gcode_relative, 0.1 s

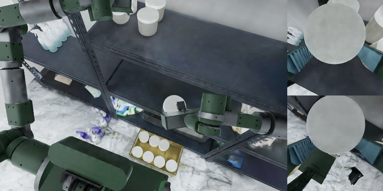R 333 -141 947, 45 26 -85, 49 -87 0, 84. L 627 225 1127, 66 19 -73, 26 -96 -1, 85. Camera 37 -109 1578, 46 17 -87, 34 -94 0

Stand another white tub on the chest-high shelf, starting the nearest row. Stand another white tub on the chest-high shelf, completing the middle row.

T1 G91 G1 X0.0 Y0.0 Z0.0 A0.0 B0.0 C0.0 S45.1
T2 G91 G1 X-0.5 Y-1.1 Z-1.7 A0.0 B0.0 C0.0 S44.7
